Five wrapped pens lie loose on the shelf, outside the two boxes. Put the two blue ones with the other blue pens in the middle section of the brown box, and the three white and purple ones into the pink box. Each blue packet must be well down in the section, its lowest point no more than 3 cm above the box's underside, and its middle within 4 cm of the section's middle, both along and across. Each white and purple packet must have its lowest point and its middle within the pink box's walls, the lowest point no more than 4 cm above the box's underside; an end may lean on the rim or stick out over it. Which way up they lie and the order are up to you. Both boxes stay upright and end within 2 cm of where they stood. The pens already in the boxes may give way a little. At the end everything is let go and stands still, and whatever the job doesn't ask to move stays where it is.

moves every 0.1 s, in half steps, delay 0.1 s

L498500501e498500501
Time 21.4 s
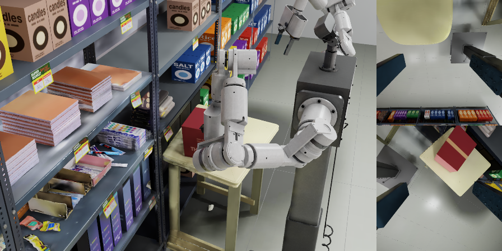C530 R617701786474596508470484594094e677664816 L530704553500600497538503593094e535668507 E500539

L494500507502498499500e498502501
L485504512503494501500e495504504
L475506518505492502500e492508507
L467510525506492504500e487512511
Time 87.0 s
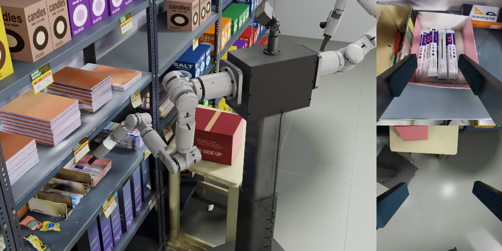C530 R672701799487596524543484589094e736664778 L394807703438575522532499595059e493775648 E554546

hold
hold
hold
hold
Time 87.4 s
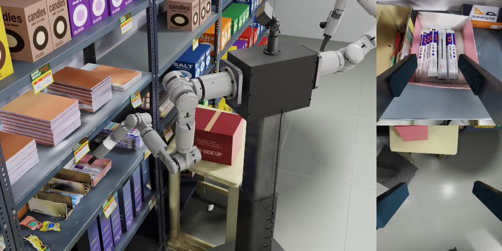C530 R672701799487596524543484589094e736664778 L394807703438575522532499595059e493775648 E554546

done
